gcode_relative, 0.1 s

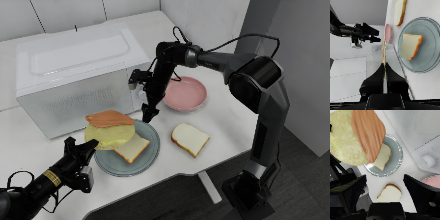R 336 -117 165, -2 34 -94, 84 -50 -20, 99. L 267 85 173, 59 -78 -23, -14 17 -97, 3. Camera -112 21 727, 58 -26 -77, -40 -92 0

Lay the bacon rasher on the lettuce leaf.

T1 G91 G1 X0.4 Y2.1 Z-1.2 A0.1 B0.1 C-0.1 S99.4
T2 G91 G1 X-0.2 Y-9.7 Z-3.9 A0.1 B0.1 C-0.9 S0.0
